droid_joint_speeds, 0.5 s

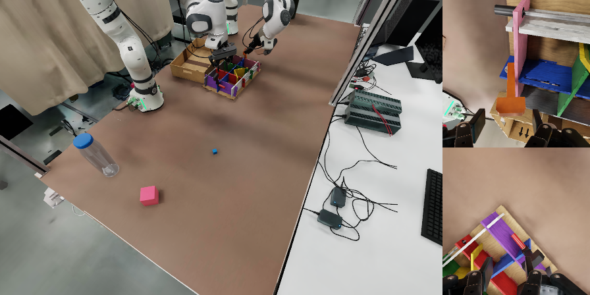R joints 50 -16 -17 -149 4 139 75, 355 -262 207, 0 15 -99, -69 -72 -11, 46. L joints -45 52 1 -60 -16 72 -45, 365 72 162, -63 25 -73, -7 -96 -27, 64. Camera 852 -1152 858, -30 50 -81, 88 48 -2

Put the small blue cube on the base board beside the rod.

[-0.24, 0.06, -0.44, 0.05, -0.09, -0.09, -0.61, 0.48, 0.00, 0.00, -0.01, 0.00, 0.00, 0.00, 0.00, 0.28]
